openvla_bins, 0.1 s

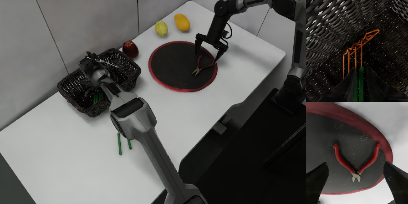R 234 -199 1085, -20 75 63, 81 49 -32, 88. L -207 -63 1003, -2 25 97, 100 -7 4, 17. Camera 839, 1 -55 -84

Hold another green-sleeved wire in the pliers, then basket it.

128 129 130 128 128 127 226 129 123 118 128 128 128 56
